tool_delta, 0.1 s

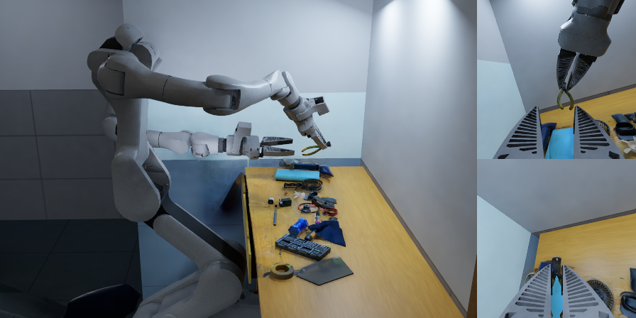R 310 654 1954, 51 75 42, 8 44 -89, 18. L 192 678 1989, 100 4 1, 0 26 -97, 66. Camera 817, 0 34 94, 100 0 0

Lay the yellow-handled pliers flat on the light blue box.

R501479507500503507482 L506501525500498513499
